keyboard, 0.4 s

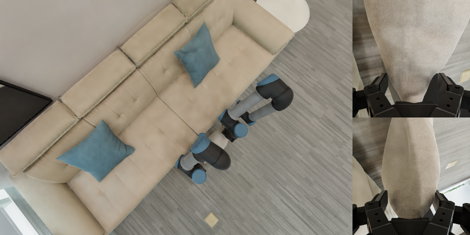R 511 1515 171, -37 58 -73, 65 -40 -64, 63. L 252 1510 -73, 11 88 -46, 64 -41 -64, 70. Camera 1428, 0 98 17, 100 0 0

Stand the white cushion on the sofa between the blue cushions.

R> x39 L> r1 w1 x44
